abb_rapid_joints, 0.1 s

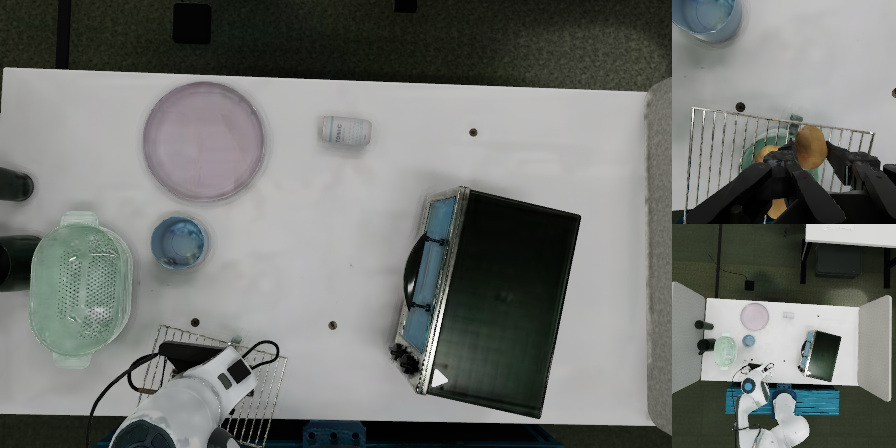R joints 28 -11 9 -165 9 153 35, 272 202 139, -3 -1 -100, -10 -100 1, 32. Camera 504 28 935, 4 -2 -100, 2 -100 3
MoveAbsJ [28.3,-11.1,8.5,-165.3,8.8,152.6,35.1], vmax, fine, tool0;
g_MoveTo 32.3;

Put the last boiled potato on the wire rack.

MoveAbsJ [37.3,-21.3,8.6,-172.9,10.8,151.6,30.5], vmax, fine, tool0;
g_MoveTo 0.0;
